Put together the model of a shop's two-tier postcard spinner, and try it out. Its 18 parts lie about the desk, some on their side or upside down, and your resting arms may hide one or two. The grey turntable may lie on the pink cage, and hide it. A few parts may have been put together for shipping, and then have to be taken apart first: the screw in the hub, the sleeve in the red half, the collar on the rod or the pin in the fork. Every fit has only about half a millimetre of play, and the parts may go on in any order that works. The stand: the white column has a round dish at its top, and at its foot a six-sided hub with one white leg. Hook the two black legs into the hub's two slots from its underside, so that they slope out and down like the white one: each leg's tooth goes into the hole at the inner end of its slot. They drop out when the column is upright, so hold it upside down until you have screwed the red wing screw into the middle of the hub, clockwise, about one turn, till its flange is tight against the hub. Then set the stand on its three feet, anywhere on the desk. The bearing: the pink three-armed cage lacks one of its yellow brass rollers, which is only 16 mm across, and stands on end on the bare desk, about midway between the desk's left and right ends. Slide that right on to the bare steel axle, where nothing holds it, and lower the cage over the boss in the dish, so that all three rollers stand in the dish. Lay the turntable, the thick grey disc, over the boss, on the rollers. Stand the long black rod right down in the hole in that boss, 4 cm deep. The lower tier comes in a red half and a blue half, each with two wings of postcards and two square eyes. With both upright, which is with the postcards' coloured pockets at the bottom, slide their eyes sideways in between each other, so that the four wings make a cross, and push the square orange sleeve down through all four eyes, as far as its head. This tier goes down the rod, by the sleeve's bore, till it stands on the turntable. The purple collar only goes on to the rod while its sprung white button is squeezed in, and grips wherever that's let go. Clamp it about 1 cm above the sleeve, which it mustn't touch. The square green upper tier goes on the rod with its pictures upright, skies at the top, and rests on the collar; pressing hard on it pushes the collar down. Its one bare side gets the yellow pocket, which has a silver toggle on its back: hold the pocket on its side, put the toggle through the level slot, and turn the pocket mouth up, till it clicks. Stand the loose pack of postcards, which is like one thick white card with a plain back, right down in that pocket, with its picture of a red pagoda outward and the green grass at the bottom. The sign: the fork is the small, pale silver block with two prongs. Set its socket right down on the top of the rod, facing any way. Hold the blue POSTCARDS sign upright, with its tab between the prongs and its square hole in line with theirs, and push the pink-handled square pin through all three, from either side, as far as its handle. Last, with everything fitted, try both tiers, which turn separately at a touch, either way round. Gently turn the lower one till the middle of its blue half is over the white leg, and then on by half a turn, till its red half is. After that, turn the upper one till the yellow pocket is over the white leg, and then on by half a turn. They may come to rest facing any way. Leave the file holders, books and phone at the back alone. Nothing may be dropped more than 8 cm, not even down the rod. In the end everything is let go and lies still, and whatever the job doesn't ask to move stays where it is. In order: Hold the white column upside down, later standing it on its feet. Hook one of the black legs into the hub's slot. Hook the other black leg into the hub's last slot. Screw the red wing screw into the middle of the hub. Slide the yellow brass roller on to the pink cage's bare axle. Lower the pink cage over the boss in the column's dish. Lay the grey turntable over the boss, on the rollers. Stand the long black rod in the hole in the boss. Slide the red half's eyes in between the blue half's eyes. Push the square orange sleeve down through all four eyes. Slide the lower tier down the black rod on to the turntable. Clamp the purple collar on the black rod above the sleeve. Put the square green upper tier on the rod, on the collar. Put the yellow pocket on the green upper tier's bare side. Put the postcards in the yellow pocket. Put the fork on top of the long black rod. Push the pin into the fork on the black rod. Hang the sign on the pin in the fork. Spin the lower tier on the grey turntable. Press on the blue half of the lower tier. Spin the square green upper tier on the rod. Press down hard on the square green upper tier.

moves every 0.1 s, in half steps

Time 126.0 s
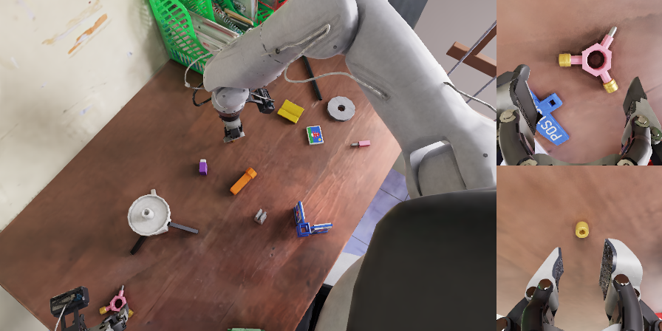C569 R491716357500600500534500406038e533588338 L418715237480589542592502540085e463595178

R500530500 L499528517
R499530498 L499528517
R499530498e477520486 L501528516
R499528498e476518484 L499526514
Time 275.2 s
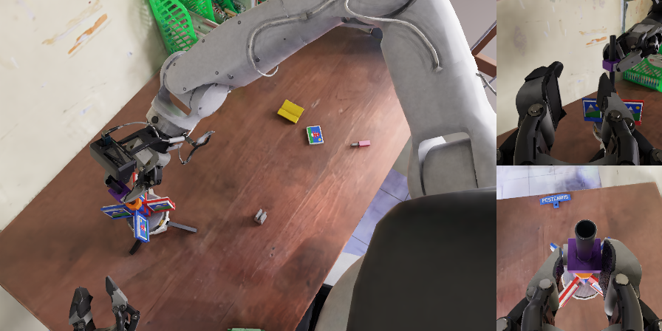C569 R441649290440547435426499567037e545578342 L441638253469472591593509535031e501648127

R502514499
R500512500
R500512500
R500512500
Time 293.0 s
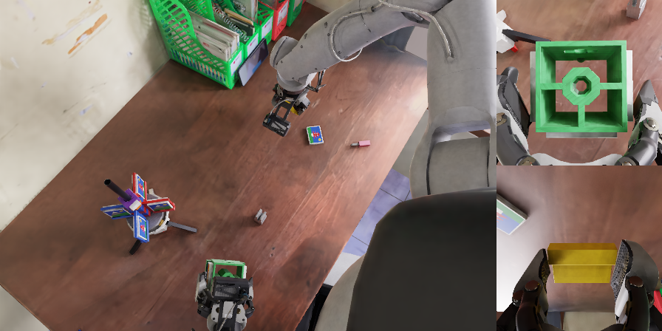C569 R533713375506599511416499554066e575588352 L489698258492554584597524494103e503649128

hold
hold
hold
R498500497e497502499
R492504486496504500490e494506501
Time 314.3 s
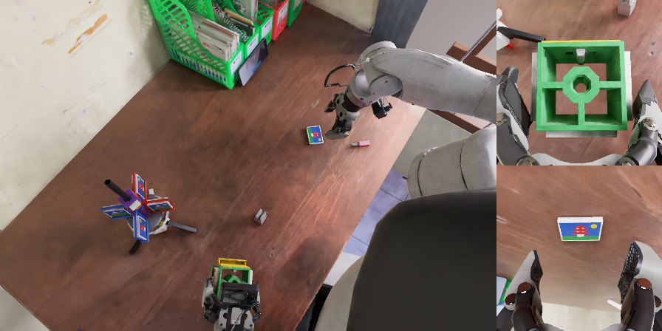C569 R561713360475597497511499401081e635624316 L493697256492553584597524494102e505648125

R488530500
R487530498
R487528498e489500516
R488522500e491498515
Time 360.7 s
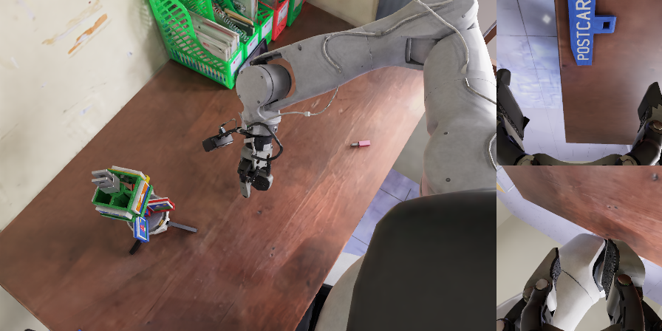C569 R505686302487572431563559550043e587611352 L415707213501600500553500585113e466619159

R600562533465560458500e573480488
R598558541468564459500e571474485
R599554550472568458500e567470482
R601554558475570459500e565466479
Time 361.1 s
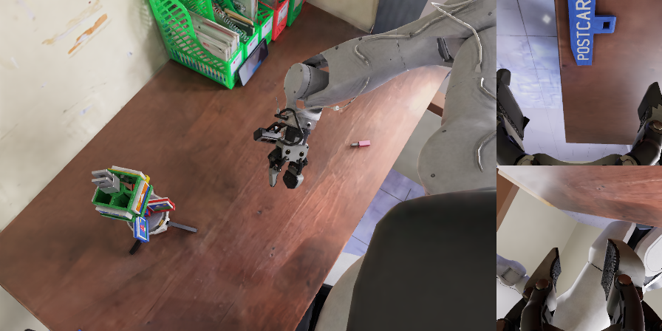C569 R523696310471559425590544500043e600606349 L415707213501600500553500585113e466619159

R601552565480570460500e559464478
R603550573486570462500e555462475
R611546577490570464500e552458473
R622544580494570464500e546456472
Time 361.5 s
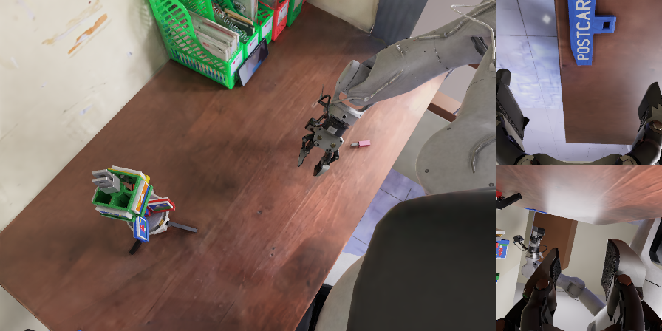C569 R542704324450561438585519451043e610598344 L415707213501600500553500585113e466619159

R629540580499566463500e539454471
R633534578500564465500e534456472
R635528574501560467500e530458472
R635520567504556469500e525460473
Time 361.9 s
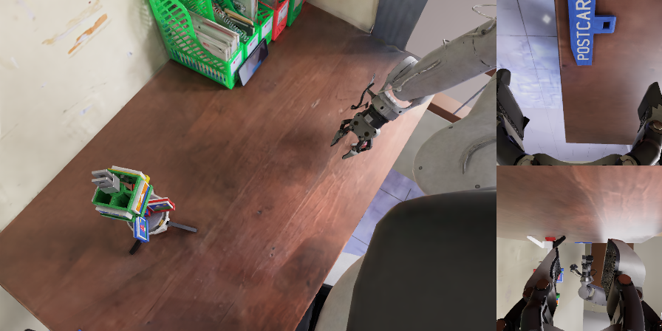C569 R566710340442572462557503418043e617590339 L415707213501600500553500585113e466619159

R631512560506550471500e519460474
R626506552507544472500e516464476
R614500545506538475500e512468478
R601496534506532480500e510472482
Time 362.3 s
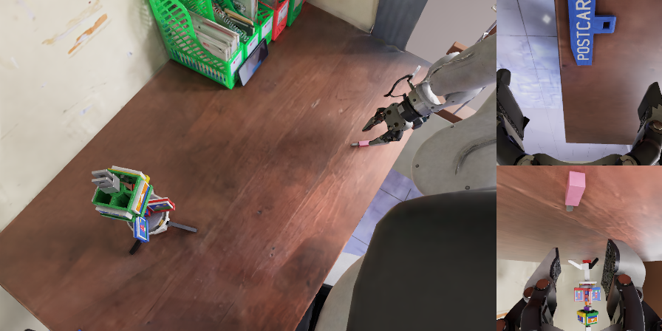C569 R588711350446583483530499405043e620584335 L415707213501600500553500585113e466619159

R585496528506526482500e506478487
R565496519504518488500e504484491
R540498511502510492500e503492493
R518500503500504496500e501496497
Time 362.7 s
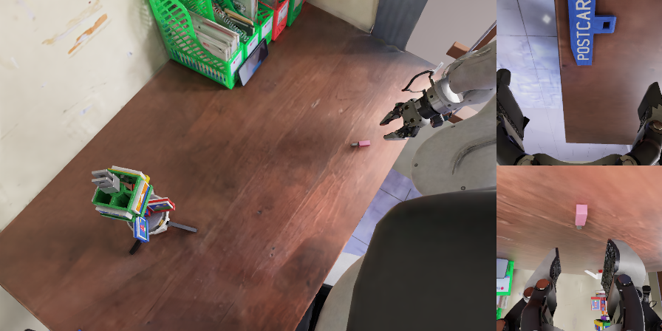C569 R599710353451586490519500402043e621581333 L415707213501600500553500585113e466619159

R507500500
R504500500
R504500500
R504500500
R504500500
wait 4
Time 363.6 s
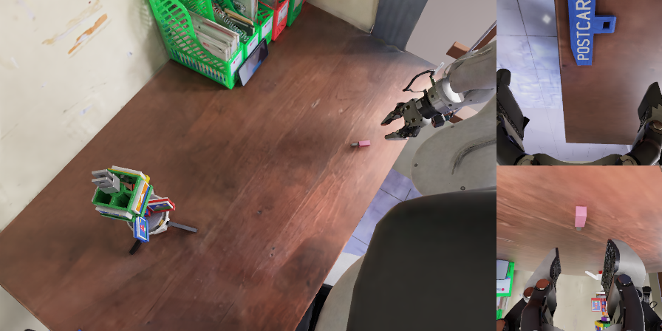C569 R599710353451587490519499402043e621581333 L415707213501600500553500585113e466619159

R494510499500504500494 L500504500500500500460
R489522497500506500494 L500506500500500500460
R482528494500506500495 L500508500502500499460
R478528495501506502500 L500510500502500499470
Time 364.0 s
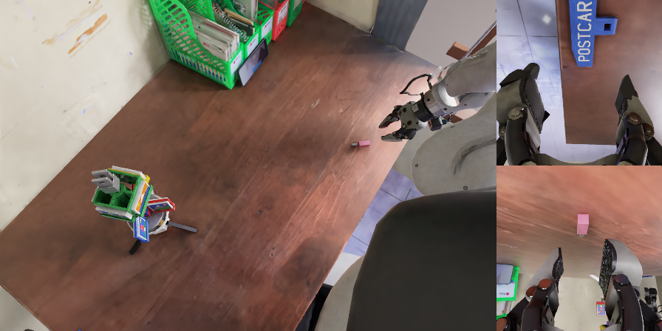C569 R598714354451587493514500401037e621583334 L414708213501600500553500585065e466620159

R477526493501506502500 L500510500500500500482
R479526492498506501500 L502510503501502502492
R479526492498506501500 L502510503
R482524494 L504510500e497492502
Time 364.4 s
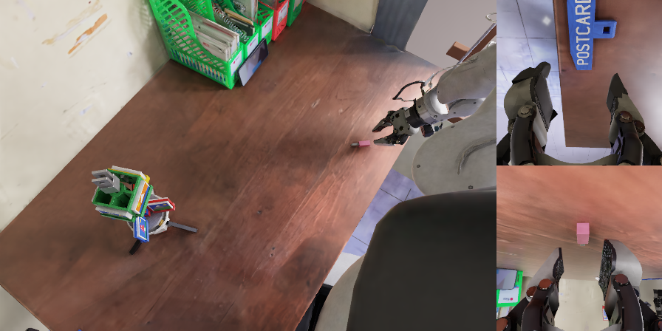C569 R595718353451587495510500400037e620587336 L415710213500600501553499585052e466620159

R482524494 L502514499e497492507
R482526497 L498518497
R482526497 L500518500
R485520498 L503524501
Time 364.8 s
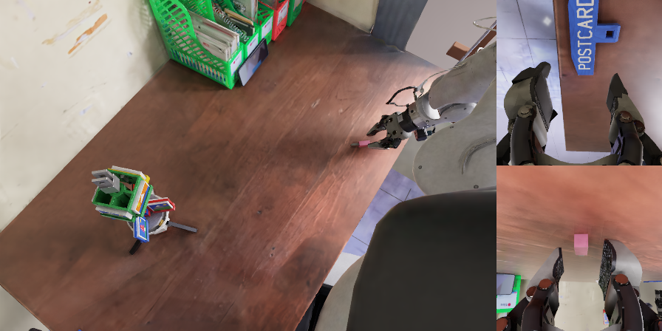C569 R592723352451587495510500400037e619590338 L414713213500600500553500585052e466620161

R487516498 L503530501
R491512501 L503532501
R493508500 L503532501
R494504501 L503532501
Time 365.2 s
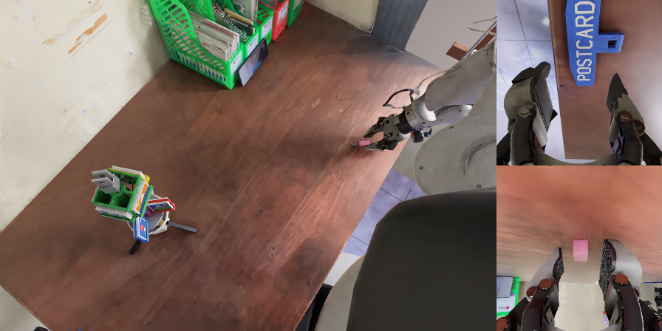C569 R591725352451587495510500400037e618592339 L414718213500600501553500585052e467623163

R496502500 L503534501
L503530501
L503524498
L502520499
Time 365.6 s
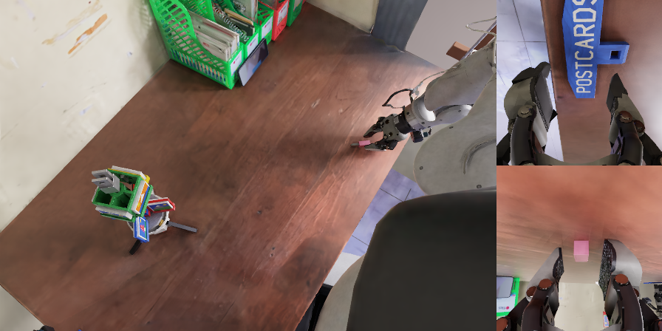C569 R591725352451587495510500400037e618592339 L414723213500600500553500585052e467625166

L502514499
L503510501
R500500500500502500463 L503506501502502499460
R500500500500502500463 L503504501502502499460
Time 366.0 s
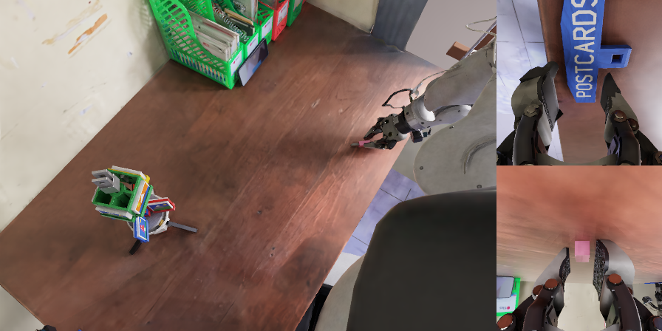C569 R591725352451587495509500400019e618592339 L414725213500600501553499585033e468626167

R499500498500500500477 L502504499500500500461
R500500500500500500488 L500502500500500500474
R500500500500500500488 L500502500500500500474
R500500500500500500488 L502502499500500500474
